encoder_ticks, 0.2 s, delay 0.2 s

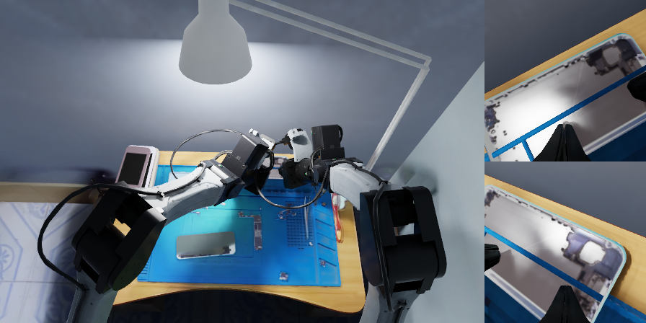R joints 8 116 68 -11 -26 -7, 442 -129 18, 39 51 -77, 46 -83 -31, 0. L joints -39 126 86 -12 -6 -8, 439 -58 24, 54 -29 -79, -48 -88 0, 2. Camera -3 -34 864, 49 1 -87, 3 -100 0
2143,3365,2817,1924,1751,1967,0,1610,3485,3024,1910,1980,1959,2

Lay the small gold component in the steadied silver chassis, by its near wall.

2143,3365,2817,1924,1751,1967,0,1608,3494,3019,1912,1978,1959,0
